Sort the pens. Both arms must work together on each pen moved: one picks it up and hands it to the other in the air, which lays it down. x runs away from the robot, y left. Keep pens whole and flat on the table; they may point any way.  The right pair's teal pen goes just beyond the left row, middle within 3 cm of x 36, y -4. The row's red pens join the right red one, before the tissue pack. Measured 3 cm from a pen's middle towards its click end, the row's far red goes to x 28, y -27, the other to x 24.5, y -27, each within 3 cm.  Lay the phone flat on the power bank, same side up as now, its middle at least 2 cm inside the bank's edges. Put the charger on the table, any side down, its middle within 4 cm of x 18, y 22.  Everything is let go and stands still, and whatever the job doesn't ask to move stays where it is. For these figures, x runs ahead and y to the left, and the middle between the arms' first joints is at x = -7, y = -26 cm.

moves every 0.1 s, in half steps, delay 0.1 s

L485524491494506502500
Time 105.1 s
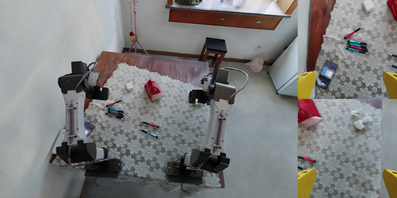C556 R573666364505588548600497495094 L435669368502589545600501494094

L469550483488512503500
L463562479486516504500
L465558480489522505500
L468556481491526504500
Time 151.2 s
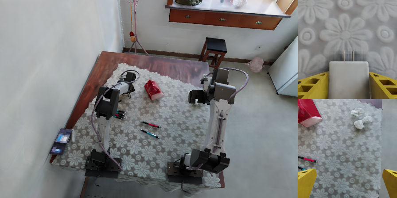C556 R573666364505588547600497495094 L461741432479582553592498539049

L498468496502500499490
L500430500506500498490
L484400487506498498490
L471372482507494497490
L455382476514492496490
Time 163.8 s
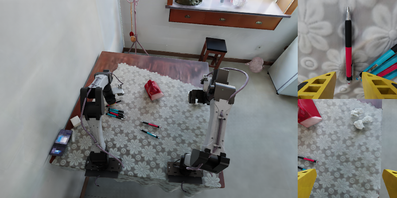C556 R573666364505588547600497495094 L438735403501600499548499412035

L500494504
L500492504
L500494504
L500506504
L499520503501500502500
L500520500
L501530493
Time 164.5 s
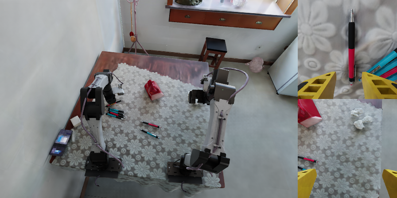C556 R573666364505588547600497495094 L438735405501600501548500412035

L501534491
L501538487494500502500
L501532482493500503500
L501530482493500503500
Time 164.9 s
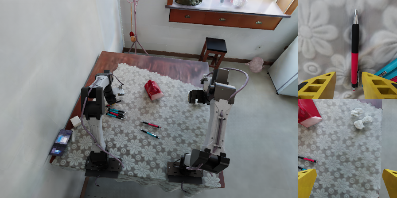C556 R573666364505588547600497495094 L438738406500600502547501412035

L502528484494500502500
L500532485494498500500
L499534483492498501500
L501532482494498500500
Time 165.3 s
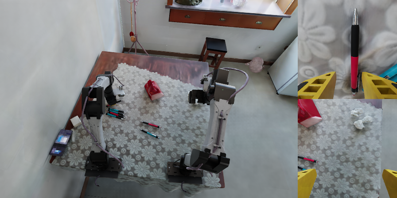C556 R573666364505588547600497495094 L438741406499600501547501412035

L499526483
L499518483
L500514485
L500514485
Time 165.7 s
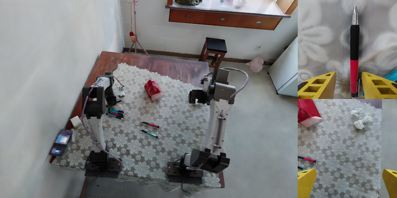C556 R573666364505588547600497495094 L438742405499600501547501412035

L500514485
L500514485
L500514485
L501510487
L500506494
hold
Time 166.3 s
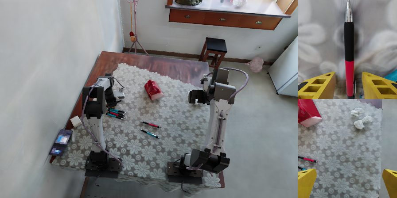C556 R573666364505588547600497495094 L438744404499600499547499412035

hold
hold
L500502500498500501466
L500502500498500501466
L500500500500500500490
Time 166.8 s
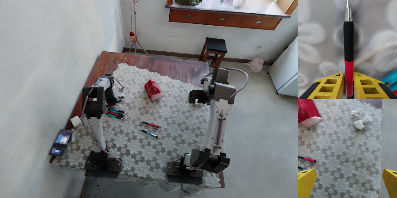C556 R573666364505588547600497495094 L438744404499600499547499412010

L500500500500500500492
L502500499500500500492
L502500499498500501492
L501500497
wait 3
R476516506496496506460 L500472506507500501492
R453530513495492513460 L500442515515498500492
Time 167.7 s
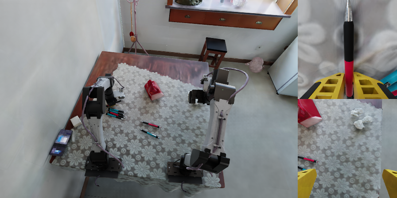C556 R572666364504588547600497495083 L438744404499600499547499412009

R447536514494492516469 L501430517519498499492
R438542518491492521486 L503410516516490491492
R430546519490490524494 L505396513510480483492
R438542518491492519500 L505406517511480480492
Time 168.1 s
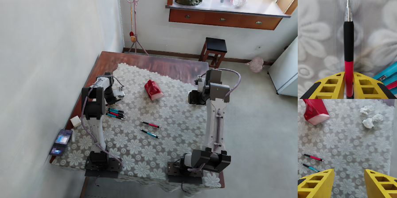C556 R565671366496589545600504501041 L438740403499600499549500413009

R435546516490492522500 L517416519513474475492
R430548519490490522500 L526422504510470472492
R438544513489492520500 L525428502509472475492
R435546515488492523500 L534430499510470472492
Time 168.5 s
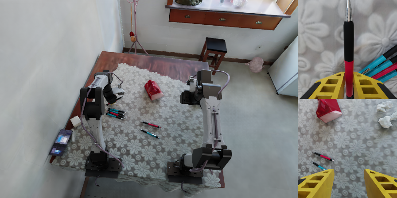C556 R555677369486590542599513506041 L441735401508600497558493419009

R431546516489490524500 L541434489508468468492
R437542511487492521500 L538442486505472472492
R433546511485490521500 L544450475502472469492
R427548513488490523500 L550456468499470468492
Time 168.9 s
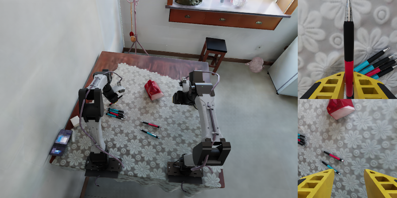C556 R545683372476590537597522510041 L446731399518598499567486427009

R435544510489490520500 L544458471498474470492
R434548508485490521500 L548454475500472470492
R429548511486490523500 L554454475501470467492
R436544508487490521500 L549456477503474471492
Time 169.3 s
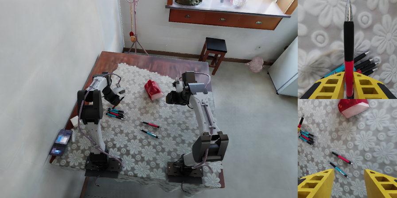C556 R536688375465588533594531515041 L451730392529596496575475438009

R432546505485490521500 L555454477502472469492
R428546509486488523500 L558456473501470467492
R435542506487490521500 L552456474500474470492
R432548503483488520500 L556454472499474468492
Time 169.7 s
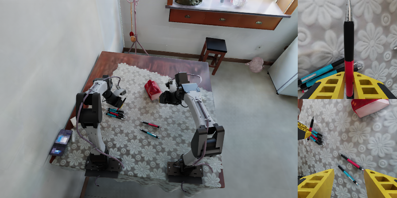C556 R526694378455585527589541519041 L458729387540592499579465450009

R426548505485488521500 L558456473499472466492
R436544503486490519500 L552458474498476470492
R435548499483488520500 L554456473498474468492
R430546504483488522500 L557456470499472466492
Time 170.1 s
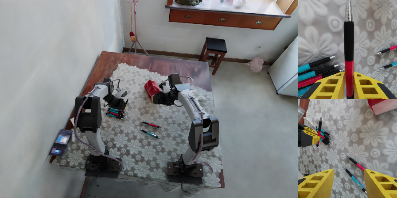C556 R516700381447582521584549521041 L465728382550587502581455462009

R435542501485488521500 L551458472498476468492
R433544500485488521500 L550460470495474467492
R427544502486488523500 L551464472494472466492
R436544499484488520500 L545466472493476468492
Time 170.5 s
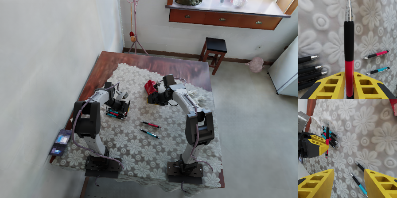C556 R506706384438577516578558524041 L471727377559581508579445473009

R437546494482488519500 L541470474493476468492
R439540500484488520500 L537474480493476468492
R438536502486488519500 L536478476491478469492
R454522500489490515500 L527474482494484476492
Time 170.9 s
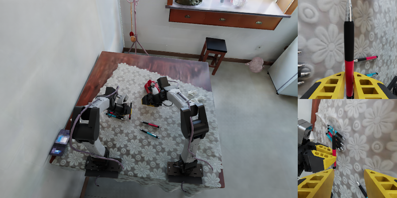C556 R497714385431572507571566524041 L477728374566574514575436486009

R458508505493492514500 L521478487495488478492
R458500509497492514500 L517480495500490478492
R458502509497492514500 L516486496500490480492
R463506505497494512500 L512486493499492483492
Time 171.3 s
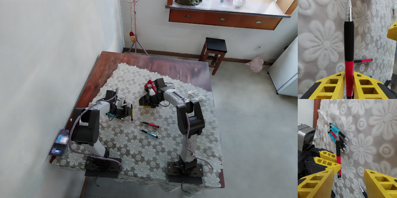C556 R492717385428569502567570524041 L479730372570569518571430494009

R467504505497494512500 L510482493499494483492
R470502506498494510500 L511480495502494484492
R470504506498494510500 L510480498503496486492
R470502506498494510500 L509482496501496487492
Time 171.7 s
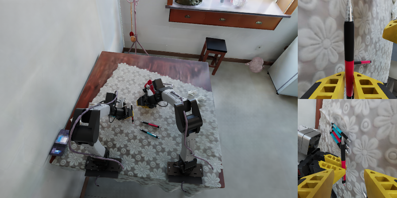C556 R489719386425566500565573524041 L480732371572567519568427499009

R472500505498494510500 L508480499503496486492
R478498505499496507500 L508478499503498488492
R482496503500496506500 L508476499504500490492
R484494503500496506500 L506474500505502491492
